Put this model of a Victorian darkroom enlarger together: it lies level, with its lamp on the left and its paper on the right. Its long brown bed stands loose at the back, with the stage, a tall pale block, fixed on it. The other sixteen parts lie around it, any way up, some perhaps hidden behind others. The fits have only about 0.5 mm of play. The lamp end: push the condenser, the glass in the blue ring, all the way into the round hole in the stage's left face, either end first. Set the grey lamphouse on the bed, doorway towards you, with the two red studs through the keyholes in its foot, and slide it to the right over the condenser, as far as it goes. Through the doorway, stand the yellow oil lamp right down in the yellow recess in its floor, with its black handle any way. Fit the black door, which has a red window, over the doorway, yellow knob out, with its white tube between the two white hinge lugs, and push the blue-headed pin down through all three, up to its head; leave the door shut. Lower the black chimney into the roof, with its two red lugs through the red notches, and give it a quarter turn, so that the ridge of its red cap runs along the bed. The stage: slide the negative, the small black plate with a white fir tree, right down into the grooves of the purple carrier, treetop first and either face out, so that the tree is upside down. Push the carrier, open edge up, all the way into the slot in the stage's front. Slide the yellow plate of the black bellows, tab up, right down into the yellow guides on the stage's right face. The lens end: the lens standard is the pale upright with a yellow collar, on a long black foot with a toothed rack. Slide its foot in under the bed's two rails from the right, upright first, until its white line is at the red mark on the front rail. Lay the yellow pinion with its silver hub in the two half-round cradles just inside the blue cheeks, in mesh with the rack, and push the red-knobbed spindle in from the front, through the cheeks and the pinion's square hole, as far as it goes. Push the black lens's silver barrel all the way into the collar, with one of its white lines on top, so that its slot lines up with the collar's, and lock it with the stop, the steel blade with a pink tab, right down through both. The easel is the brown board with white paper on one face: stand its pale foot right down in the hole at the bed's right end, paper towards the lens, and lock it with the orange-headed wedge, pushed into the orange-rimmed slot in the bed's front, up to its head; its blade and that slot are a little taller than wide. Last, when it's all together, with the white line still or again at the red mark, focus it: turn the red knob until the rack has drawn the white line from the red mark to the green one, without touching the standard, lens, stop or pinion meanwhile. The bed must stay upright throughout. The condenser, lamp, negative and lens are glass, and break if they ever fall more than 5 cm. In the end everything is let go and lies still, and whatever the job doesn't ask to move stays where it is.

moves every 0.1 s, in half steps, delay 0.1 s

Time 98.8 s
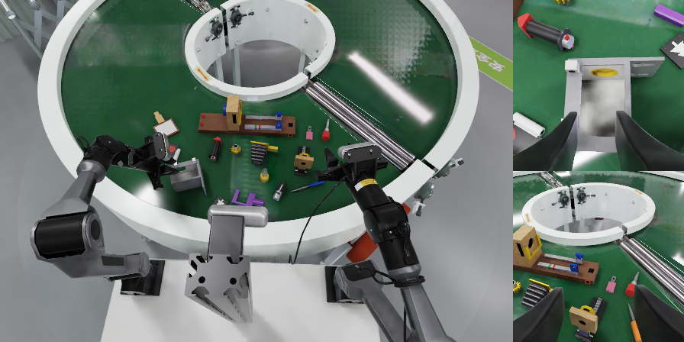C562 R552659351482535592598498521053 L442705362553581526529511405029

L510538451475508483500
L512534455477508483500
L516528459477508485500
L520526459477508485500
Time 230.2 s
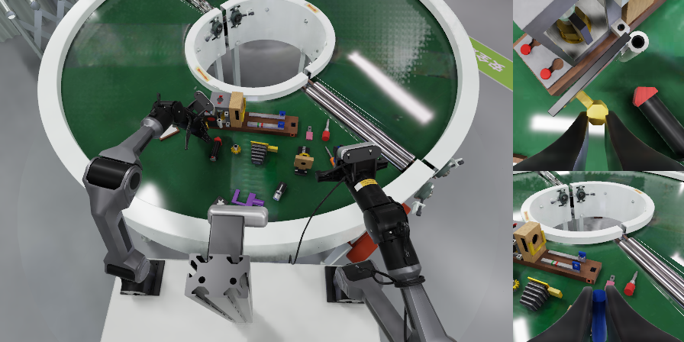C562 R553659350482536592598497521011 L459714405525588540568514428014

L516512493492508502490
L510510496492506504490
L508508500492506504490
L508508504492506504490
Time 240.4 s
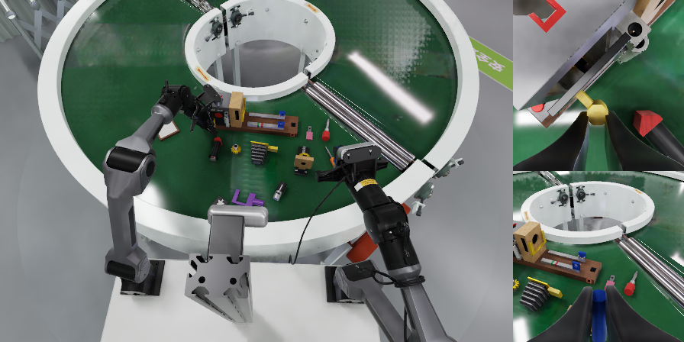C562 R553659350482536592598497521011 L464717411526593526563504422013

L498498504494498502490
L498498504494498502490
L496500504
L498500502
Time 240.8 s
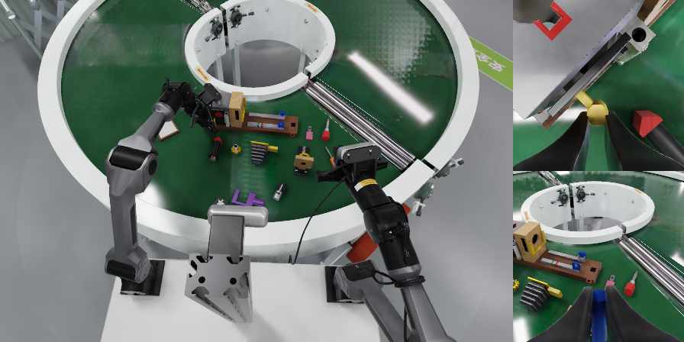C562 R553659350482536592598497521011 L464717412526594523563502422013

L496500502
hold
hold
hold
hold
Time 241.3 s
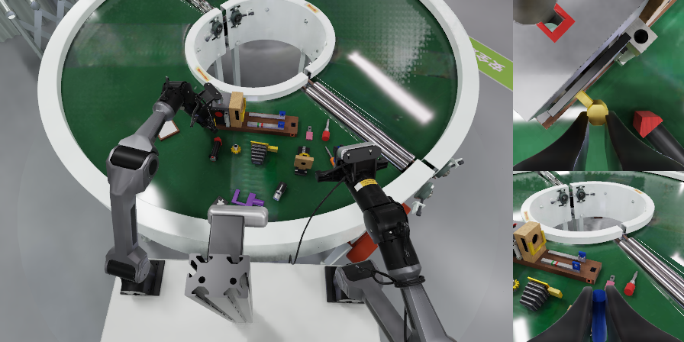C562 R553659350482536592598497521011 L464717412526594523563502423013

hold
hold
L498500500502500496509
L500500500506500492500
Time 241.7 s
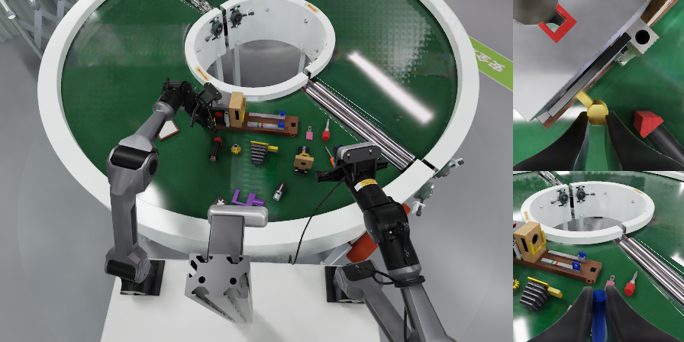C562 R553659350482536592598497521011 L464717412526594523563502423014

L502500500510502490500
L504496502511502485500
L506494504513502483500
L506494504513500483500
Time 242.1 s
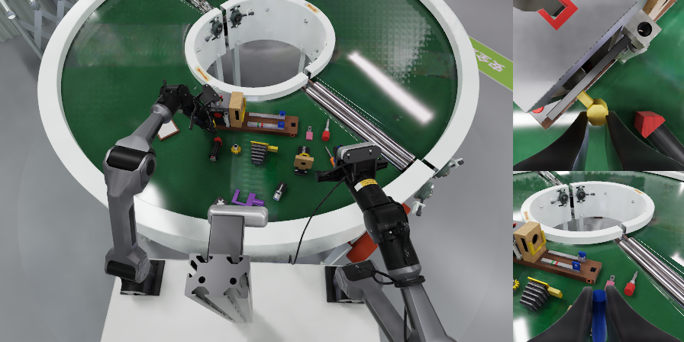C562 R553659350482536592598497521011 L463718412529592526563501423014

L506494504513500483500
L506494504513500483500
L504494504513500483500
L504494504513500481500
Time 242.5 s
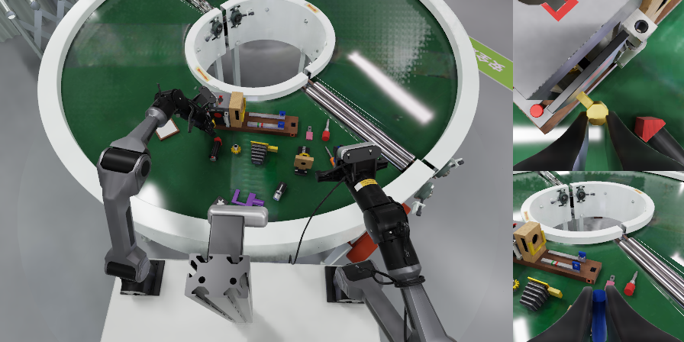C562 R553659350482536592598497521011 L463718412536588531563501422014

L504494504513500481500
L504496504513498483500
L504496504513498483500
L504496504513498483500
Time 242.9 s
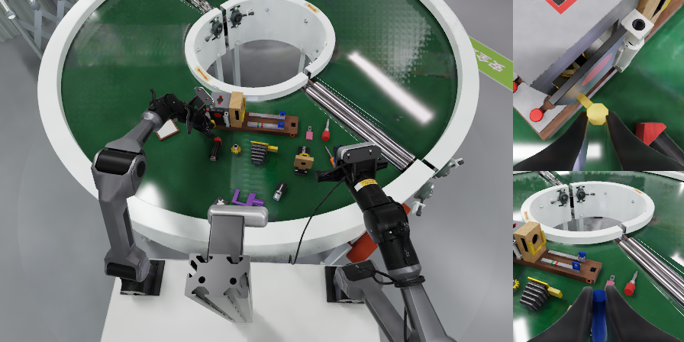C562 R553659350482536592598497521011 L464718412543583535563501422014

L504496504513498483500
L504496502513498483500
L504496502511498483500
L506496502511498483500
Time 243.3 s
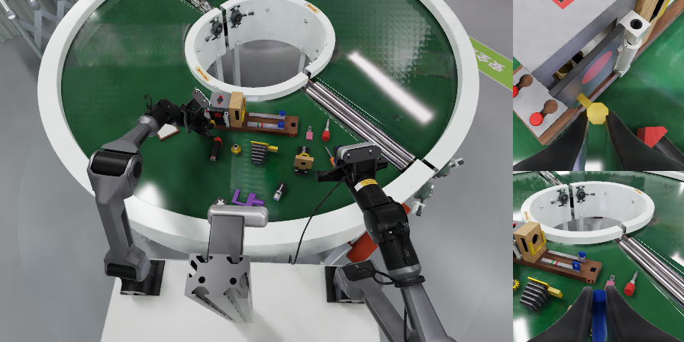C562 R553659350482536592598497521011 L464718412549577540563501422014

L506496502507498488500
L504494502506498492500
L502494502504498494500
L502494502502498494500
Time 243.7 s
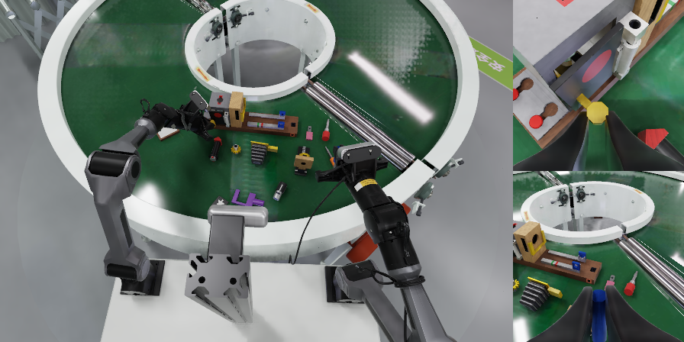C562 R553659350482536592598497521011 L464718412552574543562501422014

L504494502
L504494502
L504494502
L502496502
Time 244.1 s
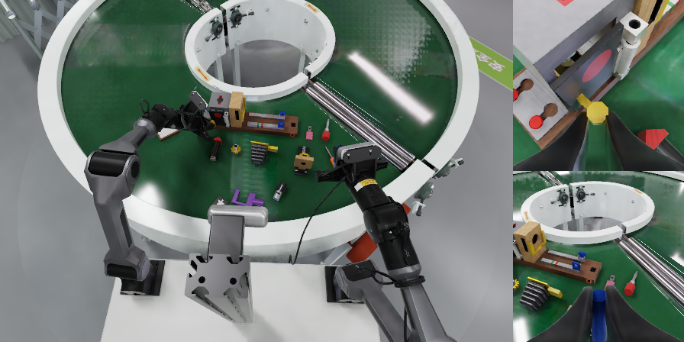C562 R553659350482536592598497521011 L464718412553573543563501422014

L502496502
L502496502
L502496502
L502496502
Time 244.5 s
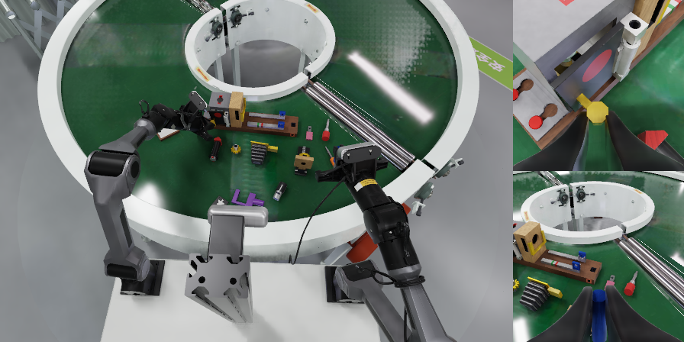C562 R553659350482536592598497521011 L464718412554572544563500422014

L502496500
L502496500502500500490
hold
hold
hold
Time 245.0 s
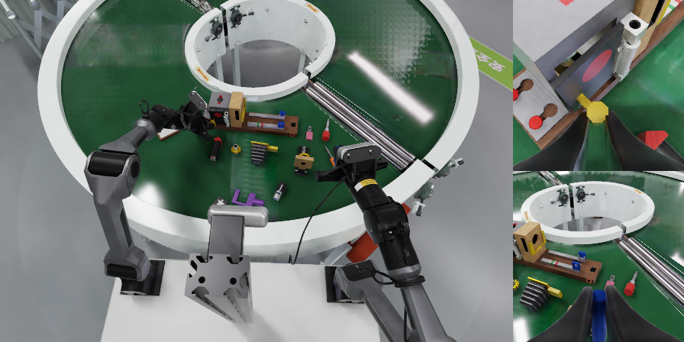C562 R553659350482536592598497521011 L464718412554572544563500422014

hold
L500498498498500504490
L500500498494502506490
L500498498494502508490
L500498498494502510490
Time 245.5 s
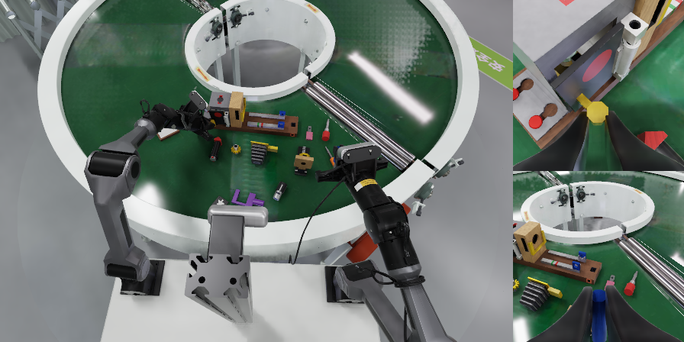C562 R553659350482536592598497521011 L464718412552573543564500423014

L502500498494502508490
L500500498494502508490
L500500498494502506490
L500502498496502504490
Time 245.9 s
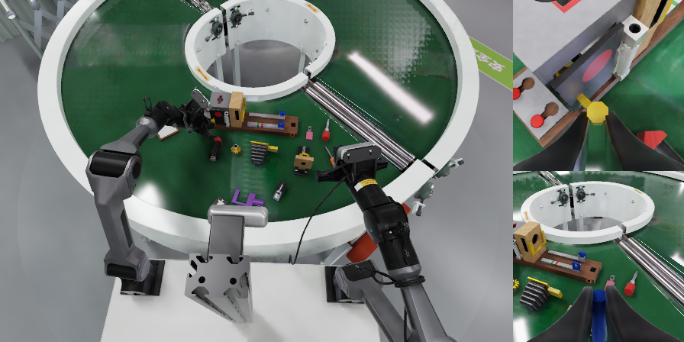C562 R553659350482536592598497521011 L464717412549576542564501423014

hold
hold
hold
hold
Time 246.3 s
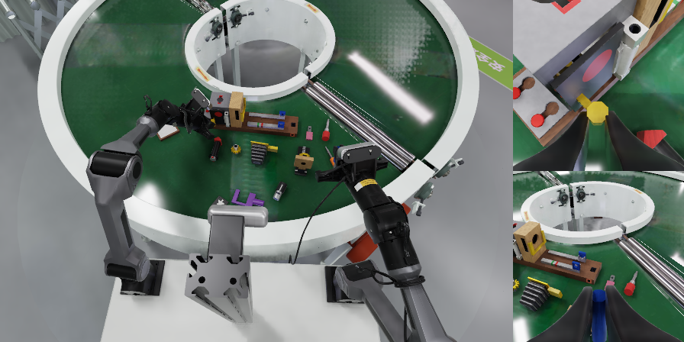C562 R553659350482536592598497521011 L464717412549577541564501423014

hold
hold
hold
R486490499500496498490
R472480495498492498490
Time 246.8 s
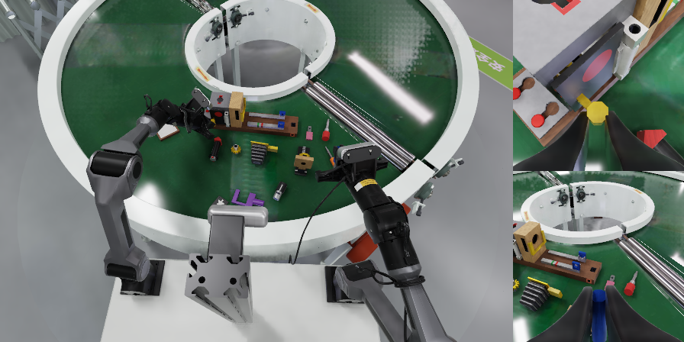C562 R552659350482535592598496521011 L464717412548577541564501423014

R458454506506490498490
R453438516512490497490
R447418531522492501490
R446406539530492503490
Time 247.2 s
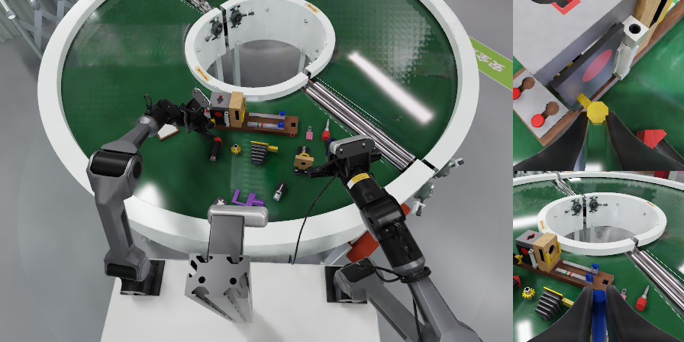C562 R545651351476531592596495527011 L464717412548577541564501423014

R438398543534490506490
R432394545538488508490
R424400544536484508490
R418406544534480508490
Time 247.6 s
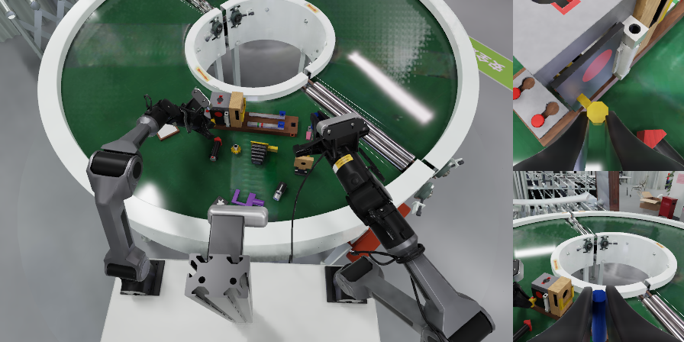C562 R534635359469513594595495532011 L464717412548577541564501423014

R422428542528480505490
R430442537524480503490
R439456533518482501490
R442470535514482499490
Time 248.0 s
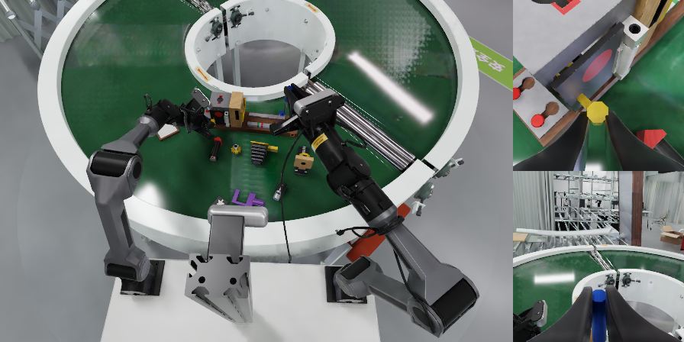C562 R518625368456498590589493544011 L464717412548577541564501423014

R448480541510484500490
R452486542508486500490
R456498546504488498490
R460504548500488496490
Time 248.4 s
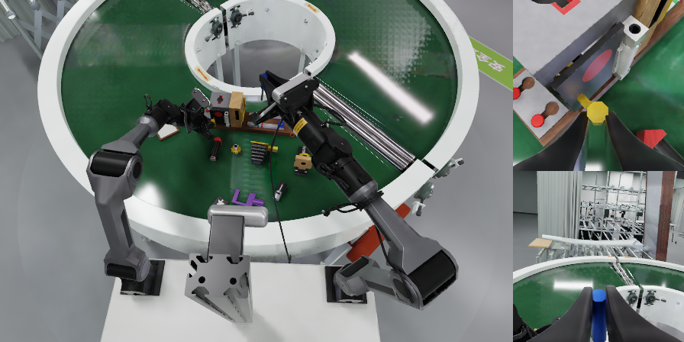C562 R505624375444495583583489555011 L464717412548577541564501423014

R466506546498488496490
R472514545496490498490
R478516547496492498490
R486514549496498500490
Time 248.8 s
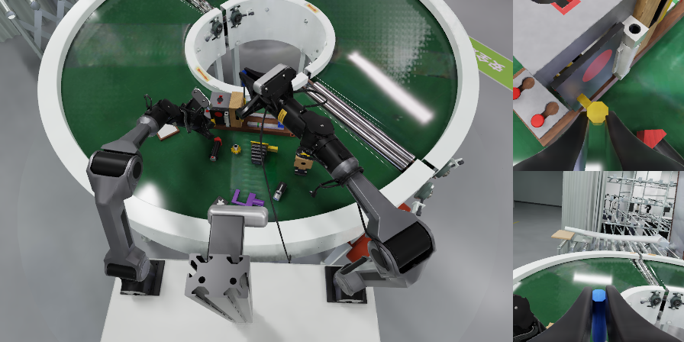C562 R494631384433500574574487567011 L464717412548577541564501423013

R492514550496500500490
R496516550496502502490
R502512548496504502490
R504512548496504502490
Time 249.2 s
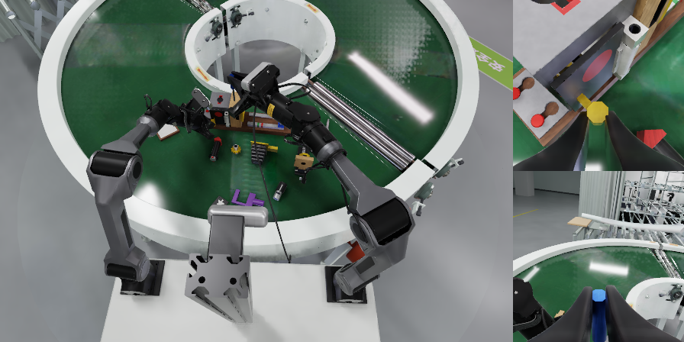C562 R486643392427508567566488574011 L464717412548577541564501423013

R504510546496506504490
R506506544496506504490
R508506544496508504490
R508504546496508506490
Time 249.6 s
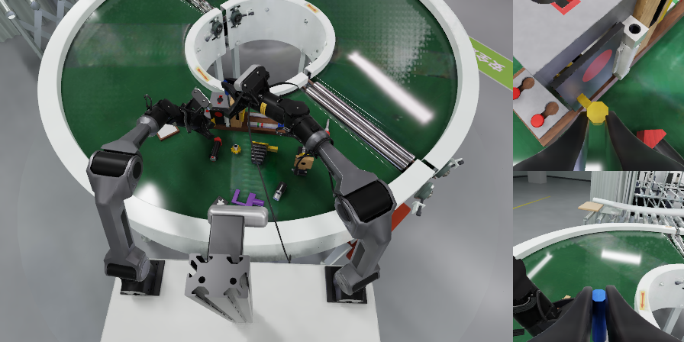C562 R481656399423515562561491578011 L464717412548577541564501423013

R510500544498508506490
R510500544500510506490
R510496542500510506490
R512488539502512508490
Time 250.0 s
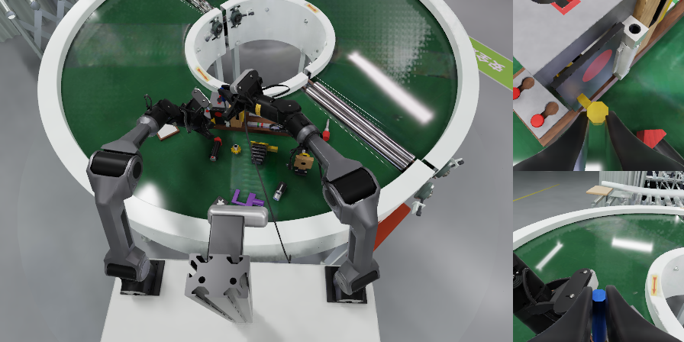C562 R477669406421522557558495582011 L464717412548577541564501423013

R519464529504512510490
R521452527508514510490
R521444527510514510490
R521442525510514510490
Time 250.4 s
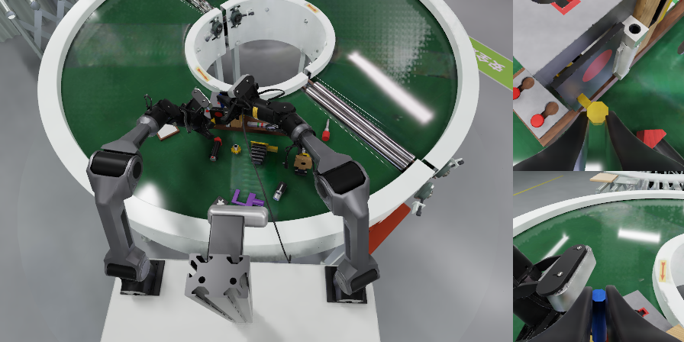C562 R475679409420525554556498583011 L464717412548577541564501423013

R523440523511514512490
R525432523511516512490
R525422519511516512490
R527418517513516511490
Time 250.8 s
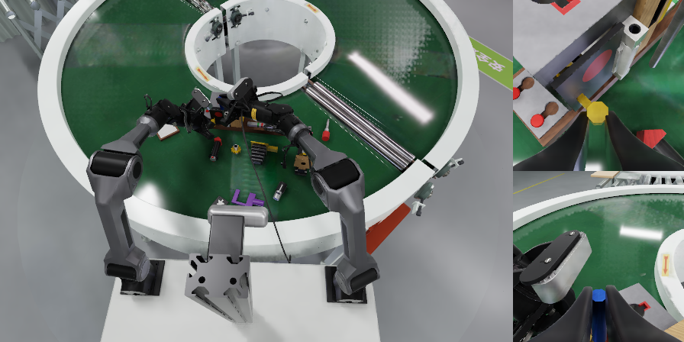C562 R474685412420526554555499583011 L464717412548577541563501423013

R527418519513516511490
R527422521512516509490
R527424521512514509490
R527420519512514509490
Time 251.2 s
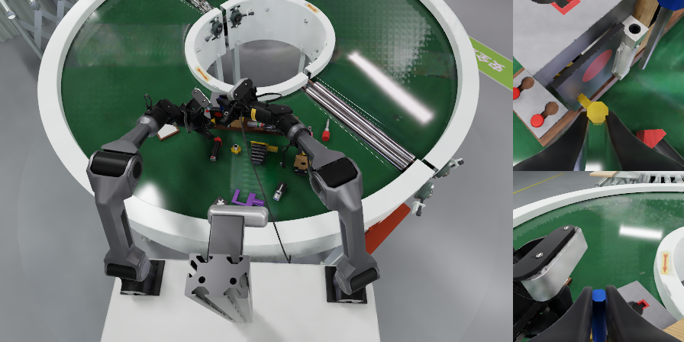C562 R474687413420526554556499583011 L464717412548577541563501423013

R527414515513514511490
R527408511513516511490
R526404509513516511490
R526406509513516511490
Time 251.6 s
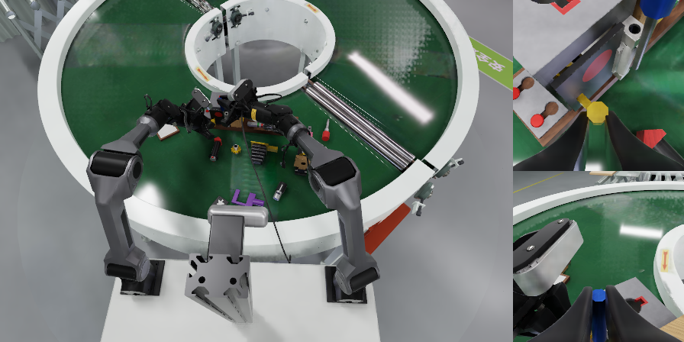C562 R474688414420526554555499583011 L464717412548577541563501423013

R526406509512514509490
R524414507512512507490
R520432505510510506490
R518454507508508504490
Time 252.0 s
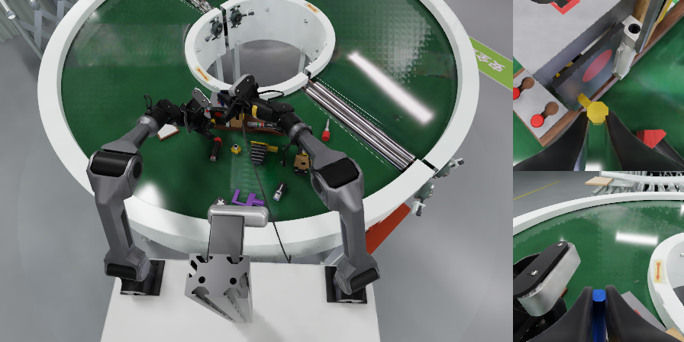C562 R475681414421522557558499581011 L464717412548577541564501423013

R512476507504506502490
R504494502
R494502494
R492502494
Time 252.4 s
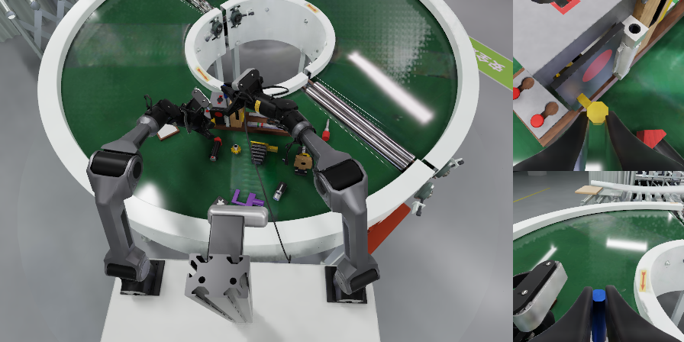C562 R478676416423519561562497579011 L464717412548577541564501423013

R492504494
R492502494
R494502494
R494502494
R496502496
R496502498
hold
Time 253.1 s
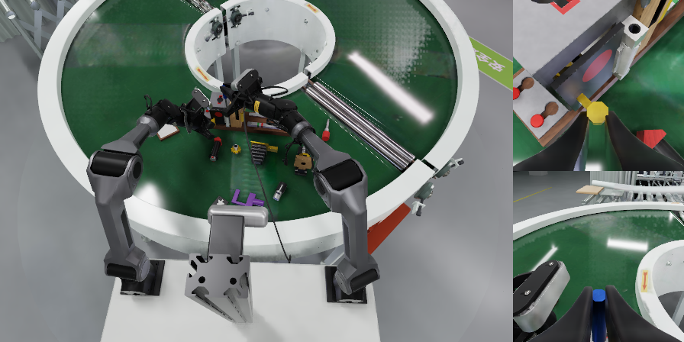C562 R478676415423519561561497579011 L464717412548577541563501423013

hold
hold
hold
R498506498502498502490
R494508494504498504490
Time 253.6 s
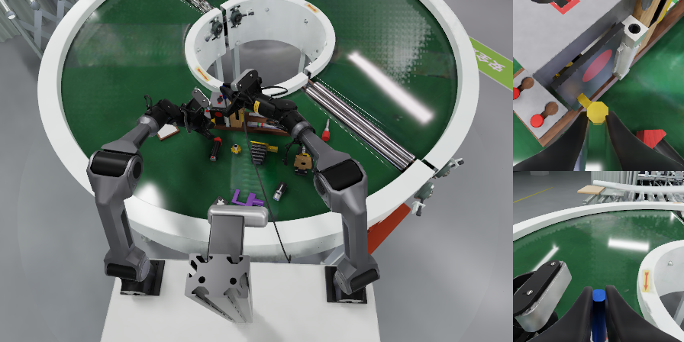C562 R477676415422519560561498579011 L464717412548577541563501423013

R496510494
R498512496
R500510498
R500508498
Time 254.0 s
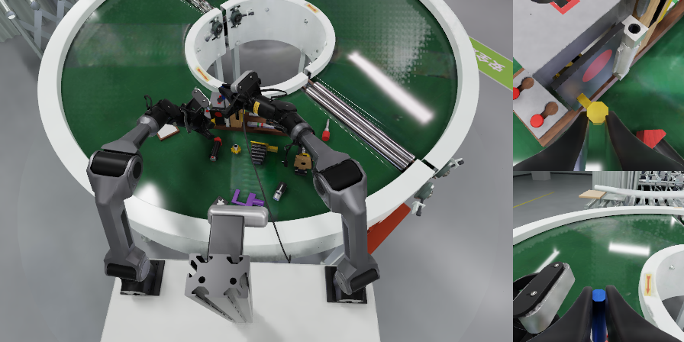C562 R477676415422517560560497580011 L464717412548577541563501423013

R500508498
R500506498
R500504500
R498502500
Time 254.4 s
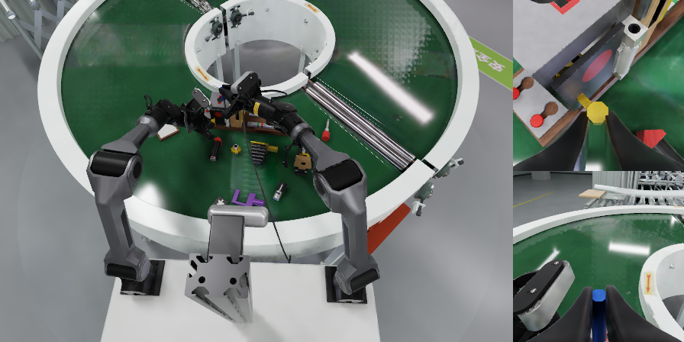C562 R477677414422517560560497580011 L464717412548577541563501423013

hold
hold
hold
hold
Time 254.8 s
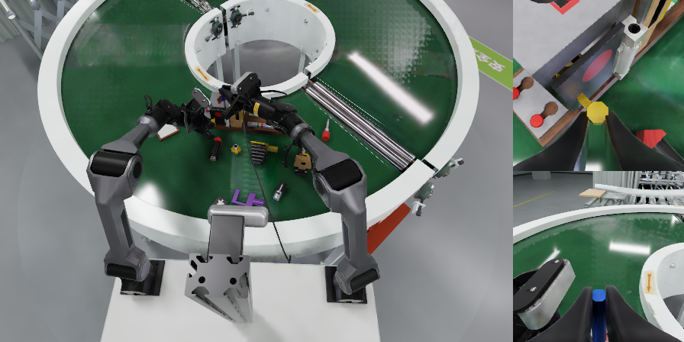C562 R477677414422517560560497580011 L464717412548577541563501423013

hold
R500502502
R502506504
R502504504
R502500504
R504498502
R504496502
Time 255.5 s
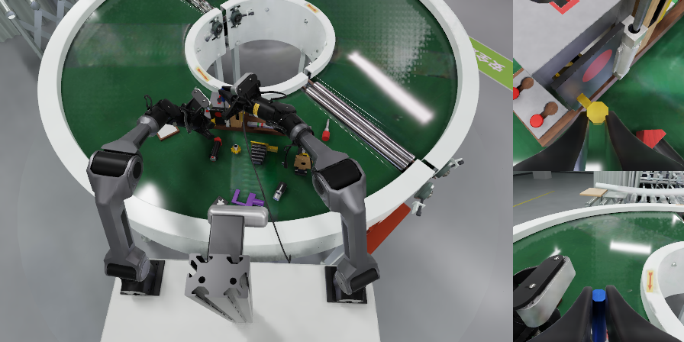C562 R477678415422518559560497580011 L464717412548577541563501423013

R504496502
R504496502
R504496502
R504496502
R504498502
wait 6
R500500500
R500504500
R500506500
R500510500
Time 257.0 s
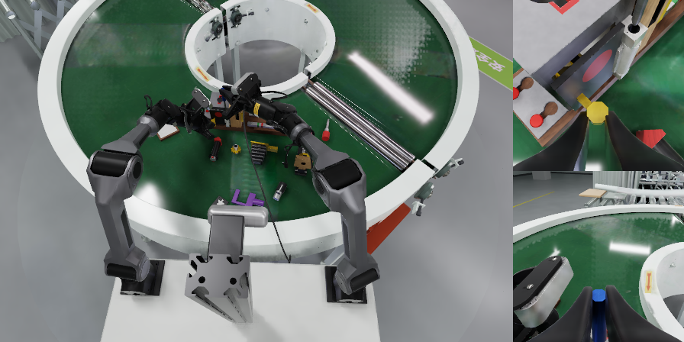C562 R477678415422517560560497580011 L464717412548577541563501423013

R500512500
R500512500
R500514500
R498512500
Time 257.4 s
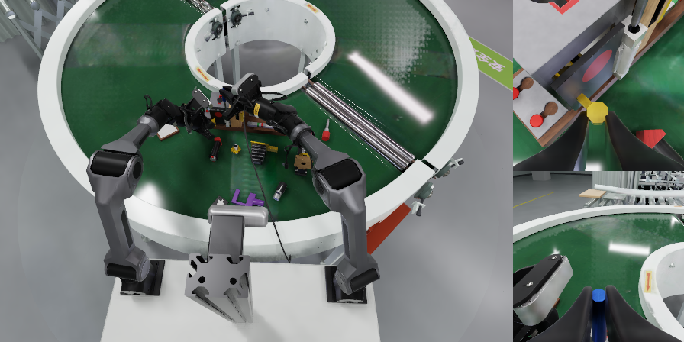C562 R477679415422517560560497580011 L464717412548577541563501423013

R498510500
R498510500
R498510500
R498510500
R498510500
R498508500
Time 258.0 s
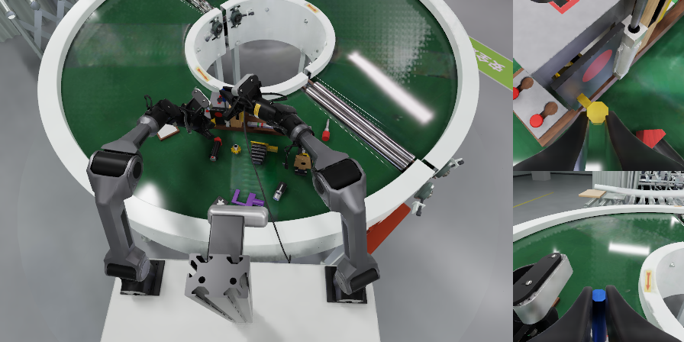C562 R477679415422517560560497580011 L464717412548577541563501423013

R498504500
hold
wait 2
R500510500500498500509
R500518500
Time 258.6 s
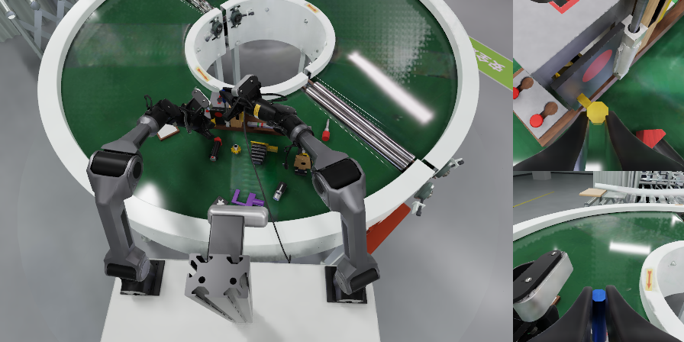C562 R477680415422517560560497580011 L464717412548577541563501423013

R498526500
R500526500
R500526500
R498534500
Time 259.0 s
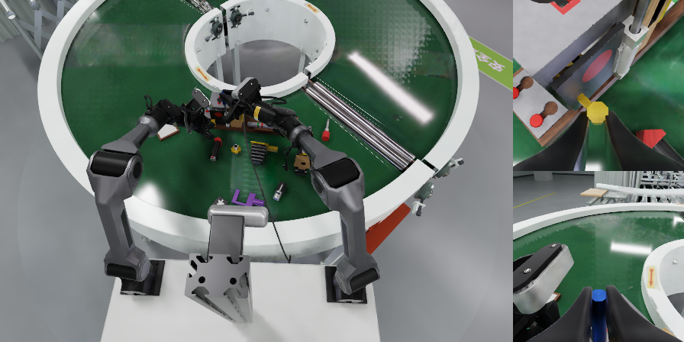C562 R477683415421516559560497580012 L464717412548577541563501423013

R498542502
R498550502
R498558500496500494500
R500566500496500492500
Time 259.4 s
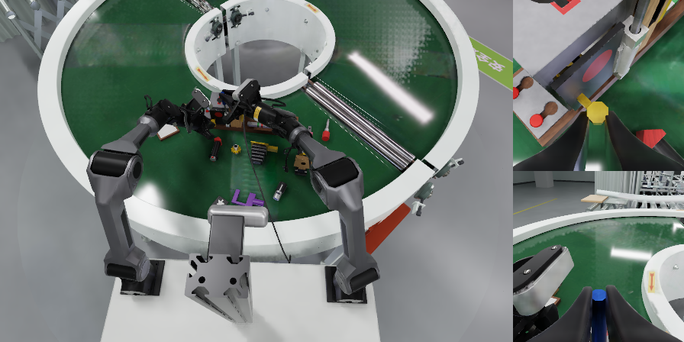C562 R476683415420513559559497580012 L464717412548577541564501423013

R500566500494500492500
R500570500494500490500
R500562500494500492500
R498534498
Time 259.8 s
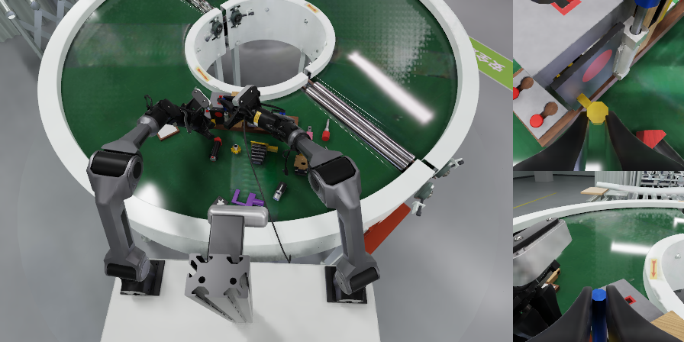C562 R477691415421517559559497580012 L464717412548577541564501423013

R498512498
R498512498
R498516498
R498516498
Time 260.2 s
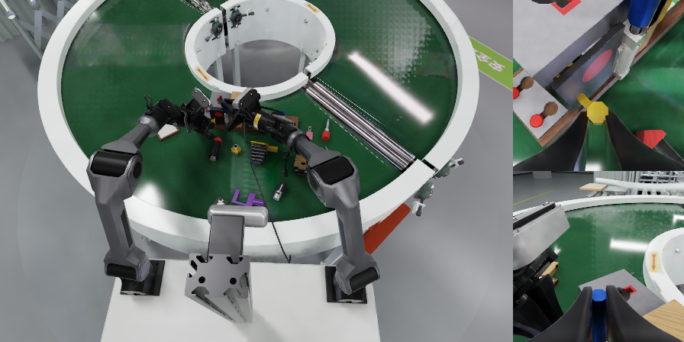C562 R477693415421517559560497580012 L464717412548577541564501423013

R498516496
R498516498
R498516498
R498516498
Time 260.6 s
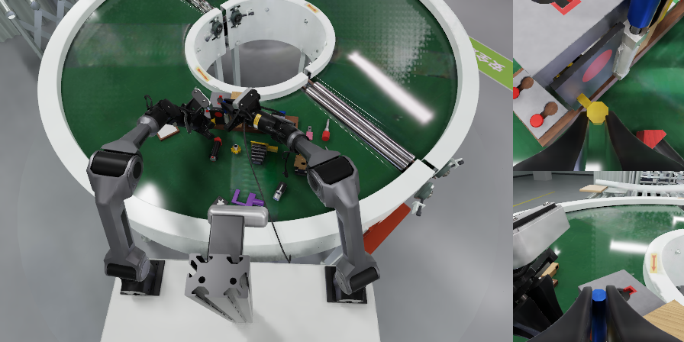C562 R477693415421516559560497580012 L464717412548577541564501423013

R498514498
R498514498
R498514498
R498512498
R498512498
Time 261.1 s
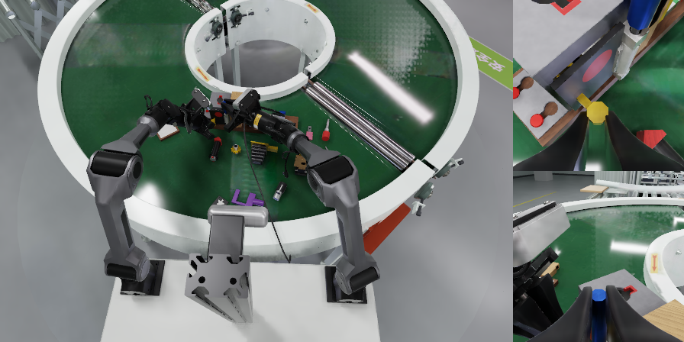C562 R477694415421516559559497580012 L464717412548577541564501423013

R498510498
R500508498
R500508498
R498506498
R498506498
hold
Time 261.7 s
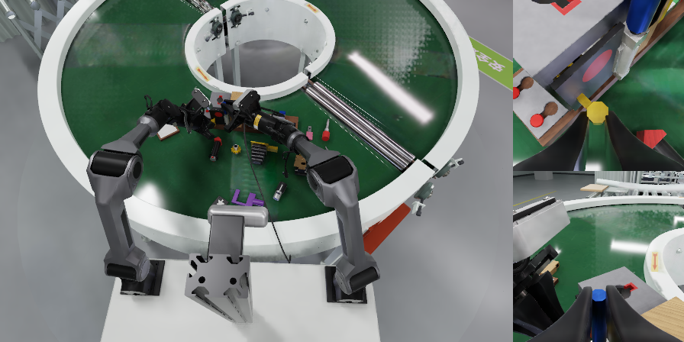C562 R477694415421516559559497580012 L464717412548577541564501423013

hold
R504500500502502502500
R506498498502502506500
R506496498
R502496498
R500496498
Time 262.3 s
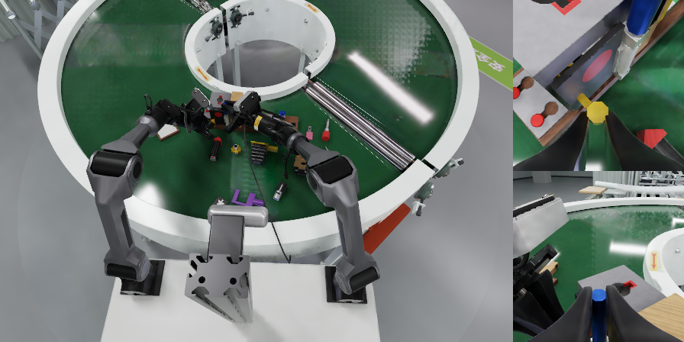C562 R477695415421515560560498580012 L464717412548577541563501423013

R500496498
R500494498
R500496498
R500496498
R500496498
R500496498
R500496498
R500496500
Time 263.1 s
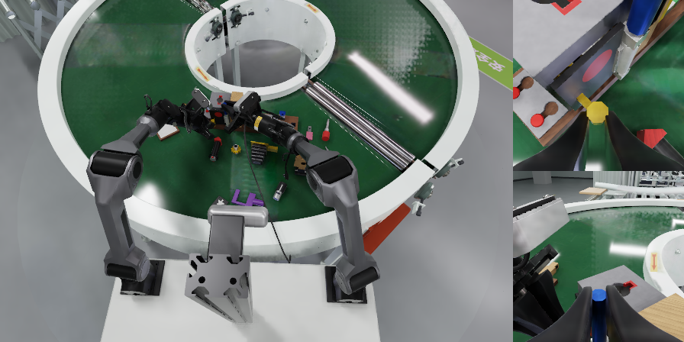C562 R477695415421514560560497580012 L464717412548577541563501423013

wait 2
L500500500500500500515
L500500500500500500515
L500498500500500500511
hold
L500496504
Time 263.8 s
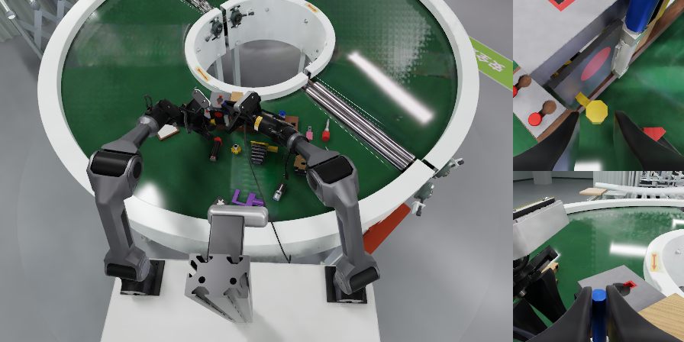C562 R477695415421514560560498580012 L464718412548578540563501422027

L500496504
L500496502
L500496502
L500496502
L500496502
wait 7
R498502500500498500500
R496504498
R496504498
R496504498
